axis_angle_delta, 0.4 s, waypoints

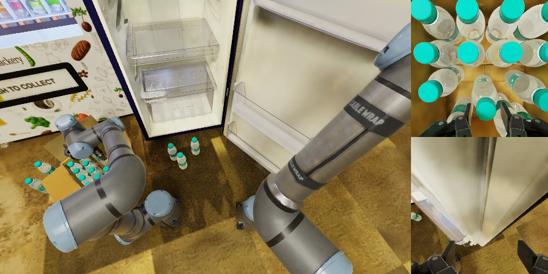R 151 -451 723, 48 1 -88, -1 -100 -2, 88. L 238 590 168, 0 0 -100, 61 80 0, 46. Camera -179 -5 1087, 52 4 -85, 5 -100 -1

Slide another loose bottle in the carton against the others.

left position: -0.1 0.0 -0.7; gripper: 2.0
